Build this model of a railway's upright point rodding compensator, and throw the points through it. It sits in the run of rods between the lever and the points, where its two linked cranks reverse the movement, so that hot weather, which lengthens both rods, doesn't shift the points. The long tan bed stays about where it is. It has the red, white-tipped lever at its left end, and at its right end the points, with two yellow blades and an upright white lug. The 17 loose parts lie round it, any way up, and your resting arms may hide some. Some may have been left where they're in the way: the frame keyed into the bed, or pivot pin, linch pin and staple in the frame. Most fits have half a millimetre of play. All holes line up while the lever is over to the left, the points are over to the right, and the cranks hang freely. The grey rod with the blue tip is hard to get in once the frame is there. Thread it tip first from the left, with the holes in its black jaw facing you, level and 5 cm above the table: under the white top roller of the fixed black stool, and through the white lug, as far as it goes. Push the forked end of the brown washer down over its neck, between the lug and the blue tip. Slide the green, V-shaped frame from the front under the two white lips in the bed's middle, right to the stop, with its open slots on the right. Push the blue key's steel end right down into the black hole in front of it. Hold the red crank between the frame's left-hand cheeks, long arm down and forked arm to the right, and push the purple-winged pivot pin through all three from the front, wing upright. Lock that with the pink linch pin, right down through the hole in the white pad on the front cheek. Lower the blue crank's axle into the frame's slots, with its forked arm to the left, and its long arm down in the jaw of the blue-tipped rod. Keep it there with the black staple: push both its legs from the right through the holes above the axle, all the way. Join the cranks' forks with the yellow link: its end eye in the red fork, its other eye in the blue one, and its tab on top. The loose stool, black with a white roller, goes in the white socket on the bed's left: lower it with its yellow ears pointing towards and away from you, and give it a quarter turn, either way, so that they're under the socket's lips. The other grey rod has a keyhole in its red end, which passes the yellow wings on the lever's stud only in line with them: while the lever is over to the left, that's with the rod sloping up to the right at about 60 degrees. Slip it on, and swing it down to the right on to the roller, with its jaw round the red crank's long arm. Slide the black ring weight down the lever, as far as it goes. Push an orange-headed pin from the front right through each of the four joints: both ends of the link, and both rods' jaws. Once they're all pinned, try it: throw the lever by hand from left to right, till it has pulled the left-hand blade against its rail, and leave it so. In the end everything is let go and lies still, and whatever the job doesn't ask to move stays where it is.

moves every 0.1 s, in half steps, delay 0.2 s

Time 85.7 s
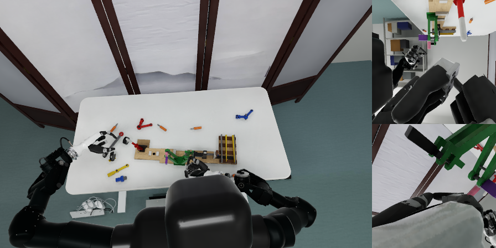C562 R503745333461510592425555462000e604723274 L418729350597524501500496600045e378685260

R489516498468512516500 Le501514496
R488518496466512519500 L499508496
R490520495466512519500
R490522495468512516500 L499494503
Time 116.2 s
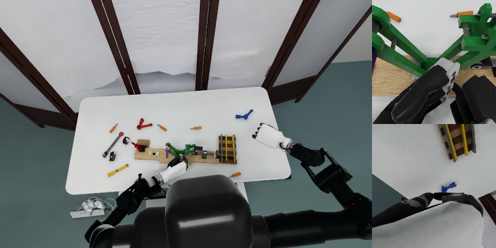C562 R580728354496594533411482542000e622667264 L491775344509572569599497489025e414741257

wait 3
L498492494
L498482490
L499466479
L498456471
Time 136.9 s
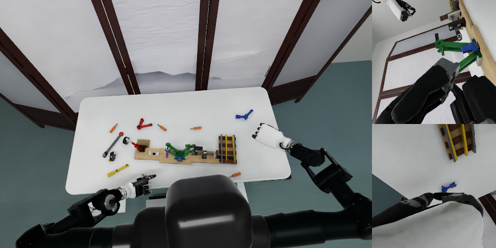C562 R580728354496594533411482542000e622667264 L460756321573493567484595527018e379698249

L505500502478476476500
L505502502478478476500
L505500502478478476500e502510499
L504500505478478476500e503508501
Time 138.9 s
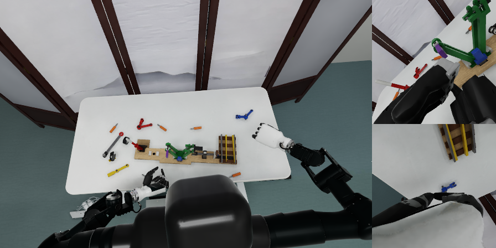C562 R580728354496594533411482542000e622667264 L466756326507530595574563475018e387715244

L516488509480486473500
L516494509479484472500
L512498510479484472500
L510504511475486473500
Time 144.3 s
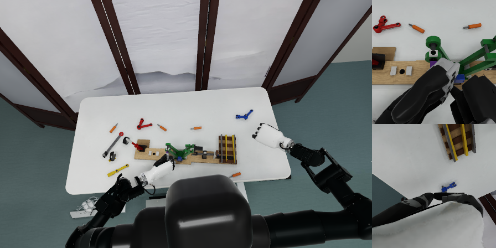C562 R580728354496594533411482542000e622667264 L475758340510572569599498488009e402733251

L500500483
L498500477
L498500477
L498500477
L499500479
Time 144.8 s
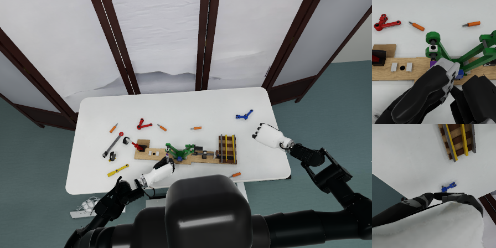C562 R580728354496594533411482542000e622667264 L475758336510572569599498488009e401732247

L499500479
L498500484
L499502485
L499500485e506502481
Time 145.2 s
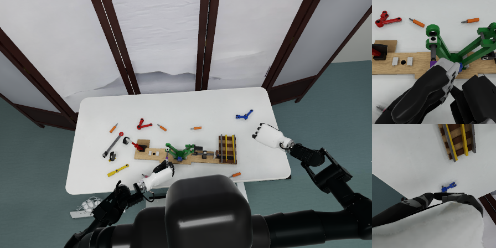C562 R580728354496594533411482542000e622667264 L475758332510572569599498488009e400732244

L499500485e506502481
L503502484
L503502490
L501500496
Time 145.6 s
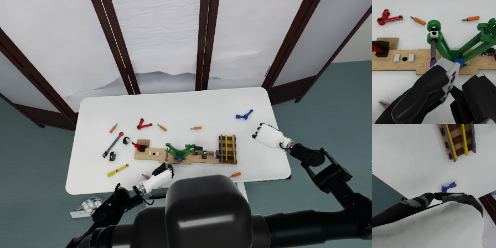C562 R580728354496594533411482542000e622667264 L475758329509572569599498489009e400731241

hold
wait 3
L476512492497490499497
L450524484493480498497
L446532479491478499497
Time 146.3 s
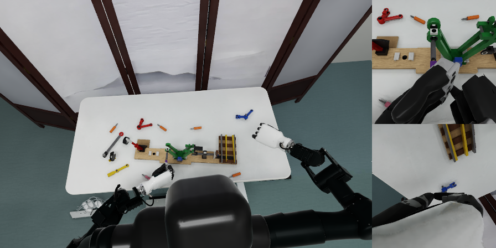C562 R580728354496594533411482542000e622667264 L473758329508571570600497491009e400730238

L444530480494478500497
L439532480493476498497
L446532479491478499497
L443534478492478501497
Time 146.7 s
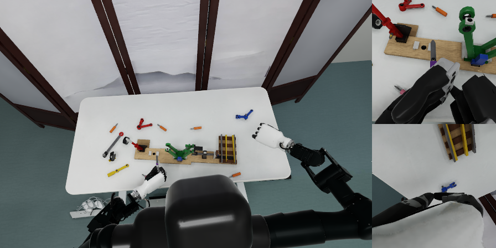C562 R580728354496594533411482542000e622667264 L461764326498574567600496508009e400727229

L437532480492476501497
L444534480491478499497
L444532480491478499497
L437534478491476499497e520490463
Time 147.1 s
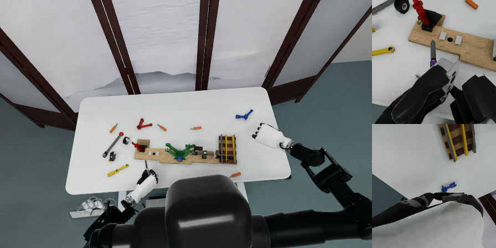C562 R580728354496594533411482542000e622667264 L451768323489577563597496522009e401724222

L444530480493478498497e524494466
L450530480492478496497
L453526483493480498497
L458524485494482500497
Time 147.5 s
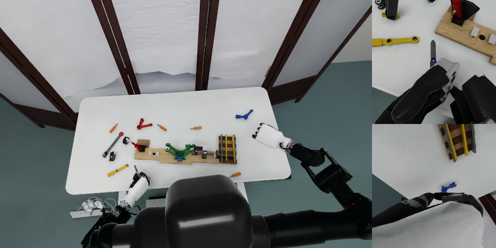C562 R580728354496594533411482542000e622667264 L440774320480580557593496537009e404721215

L466520489496484499497
L480512492497490499497
L492514496
L497520499
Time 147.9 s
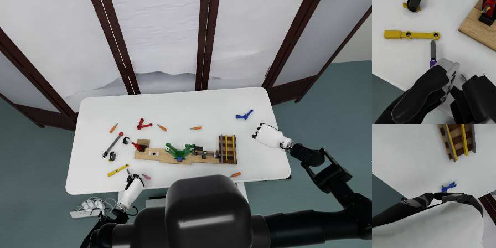C562 R580728354496594533411482542000e622667264 L432778317474582552588497547009e406720212

L500514500e518514498
L503510501e520514497
L501514502
L500516500
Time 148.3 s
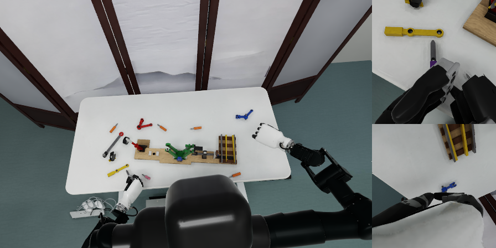C562 R580728354496594533411482542000e622667264 L431780317474582551588498548009e407722212

L503514501
L503516501
L503514501
L503508501
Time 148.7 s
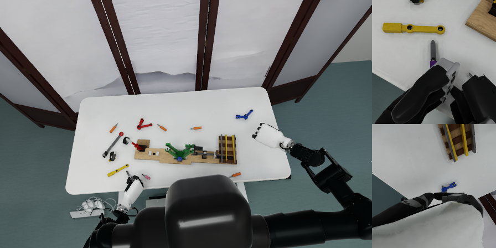C562 R580728354496594533411482542000e622667264 L431784317474582551587498549009e409723212

L503502501
hold
hold
hold
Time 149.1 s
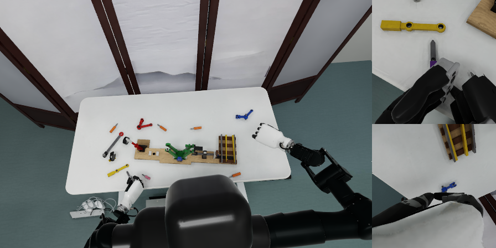C562 R580728354496594533411482542000e622667264 L431784317474582551587497549009e409724212

hold
hold
hold
L500502500500500500521
L500502500500500500521
L500500500500500500510
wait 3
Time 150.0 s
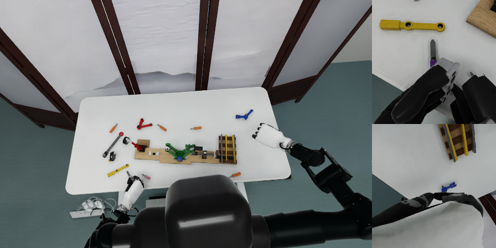C562 R580728354496594533411482542000e622668264 L431785317474582551587497549018e409724212

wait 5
R482518496494504513527 L500490500
R461536493488510526527 L500480500
R451536488485510533516 L497474497
R449524489485510535505 L497472497
R452514492485512533500 L497472497
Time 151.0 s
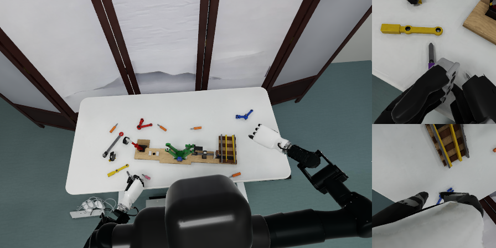C562 R576731354486595528416473547019e622670266 L432781317474582551587497549018e409723212

R452512492485512533500 L497472497
R457508494485512533500 L499486496
R457506494485510535500 L499498496e512502493
R460504495485512533500 L497504497e514506493
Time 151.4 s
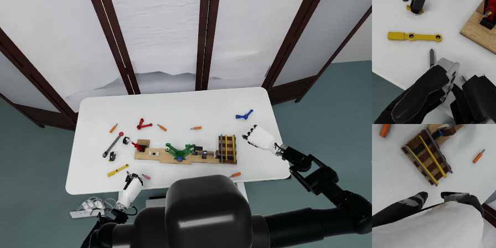C562 R567733353464591521430459558019e622674268 L432775317474582552587497549018e408721211

R462504495484512531500
R464502494484512531500 L499502496
R466500495483514534500 L499502496
R469500496482514532500
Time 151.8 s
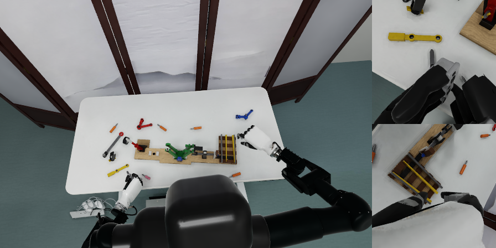C562 R559733353442580515449450570019e622678270 L432775317474582551587497549018e409721210

R469500496481512530500
R471498498482512532500 Le513506495
R472496500482514532500 Le516508496
R474496499481514530500
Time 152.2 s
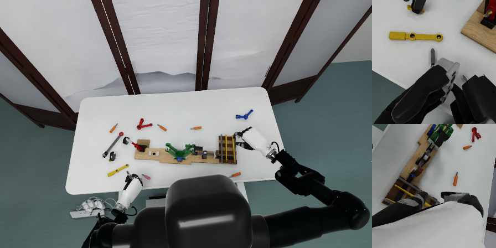C562 R554732353426566512469451581019e622682271 L431776317474582551587498548018e410721210

R474496499479512531500e500530494
R477496500479512531500e499532492
R480510492475514530500
R480504497477514530500
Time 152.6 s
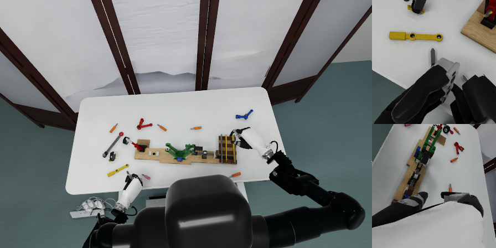C562 R551731354414550512488458590019e622686271 L431775317474582551587497549018e411722209

R480498499479512529500
R480498499479512529500 Le514506497
R482500498479512529500 Le514508497
R483500500479512529500
